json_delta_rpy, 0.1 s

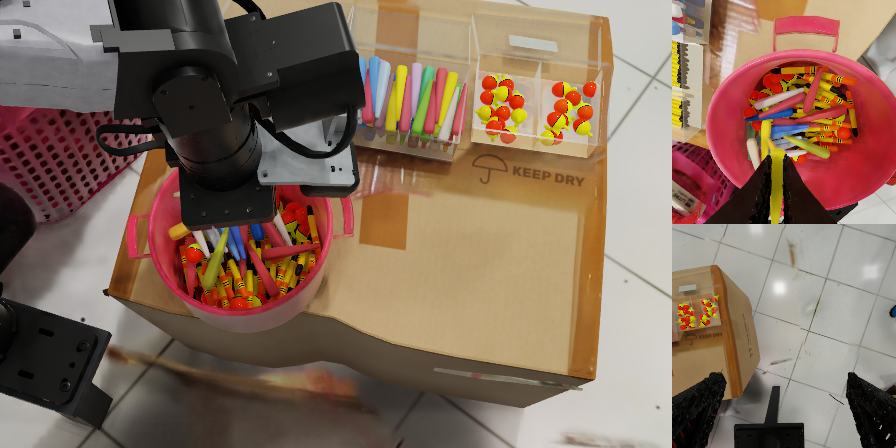R 273 -362 299, 45 -2 -89, -4 -100 1, 94. L 157 107 115, 11 1 -99, -91 -40 -11, 10. Camera -92 -57 720, 38 12 -92, 30 -95 0

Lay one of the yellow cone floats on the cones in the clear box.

{"left": {"position": {"x": 11.3, "y": -6.0, "z": 2.7}, "rotation": {"roll": -1.1, "pitch": -0.8, "yaw": 3.8}, "grip": 0.07}}
